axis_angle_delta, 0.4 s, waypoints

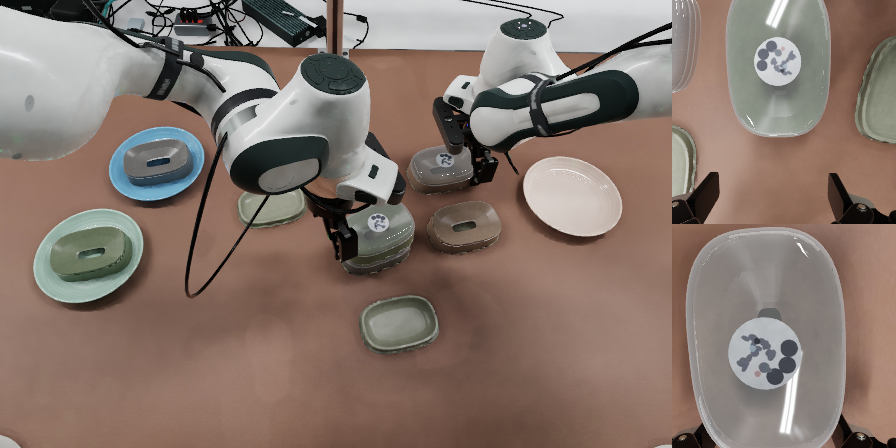R 621 -289 2, -1 0 -100, 98 21 -1, 87. L 381 8 119, 0 0 -100, -90 -43 0, 88. Camera 0 0 802, 51 0 -86, 1 -100 1

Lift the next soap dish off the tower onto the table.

right position: 0.1 -0.7 1.3; rotation: 0.41 -0.73 -0.54 0.4; gripper: 8.8
left position: 0.4 -1.6 -6.3; rotation: -0.41 0.40 0.82 1.3
